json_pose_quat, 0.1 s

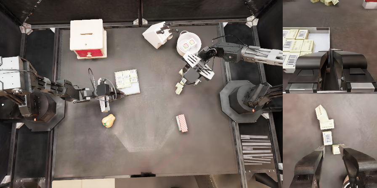R 122 -211 58, -17 30 -94, 66 74 12, 26. L 53 95 27, 10 -90 -43, -99 -11 1, 1. Camera -146 15 917, 22 -1 -98, -4 -100 0
{"right": {"position": [0.122, -0.211, 0.058], "rotation": [0.132, -0.343, -0.923, -0.113], "gripper": 0.026}, "left": {"position": [0.053, 0.095, 0.027], "rotation": [0.361, 0.631, -0.561, 0.397], "gripper": 0.001}}

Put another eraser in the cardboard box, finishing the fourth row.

{"right": {"position": [0.121, -0.211, 0.057], "rotation": [0.135, -0.341, -0.924, -0.109]}, "left": {"position": [0.053, 0.095, 0.028], "rotation": [0.361, 0.630, -0.561, 0.397], "gripper": 0.000}}
